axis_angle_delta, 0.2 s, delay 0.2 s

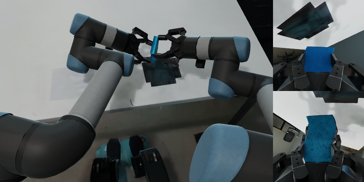R 726 -162 165, 48 78 -40, -86 34 -37, 56. L 747 -137 112, -16 -87 -46, 86 -35 36, 55. Camera 136 -9 856, 51 -6 -86, -12 -99 0

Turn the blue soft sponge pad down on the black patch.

right position: -0.1 -0.1 0.1; rotation: -0.46 -0.83 -0.31 0.1; gripper: 1.5
left position: 0.0 -0.1 0.0; rotation: -0.79 0.31 -0.53 0.1; gripper: 8.5
